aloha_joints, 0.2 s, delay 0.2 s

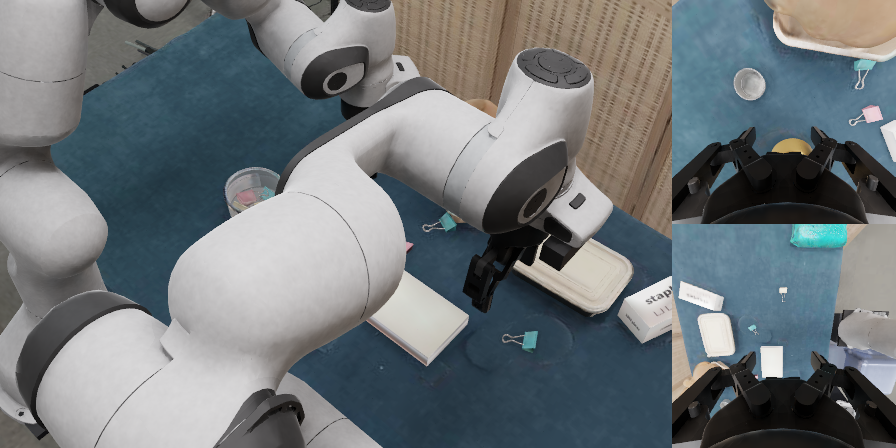R joints 1 -40 1 -153 0 112 45, 330 -244 304, -2 -2 -100, -100 -3 2, 85. L joints -1 22 -7 -128 5 150 -27, 539 171 55, 0 0 -100, -50 -87 0, 85. Camera -255 -526 1178, 45 43 -78, 69 -72 0
[-0.010, 0.387, -0.126, -2.235, 0.091, 2.611, -0.472, 1.00, 0.016, -0.702, 0.017, -2.667, -0.007, 1.948, 0.782, 1.00]

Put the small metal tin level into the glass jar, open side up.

[0.024, 0.497, -0.142, -2.048, 0.125, 2.533, -0.228, 1.00, 0.016, -0.702, 0.017, -2.667, -0.007, 1.948, 0.782, 1.00]
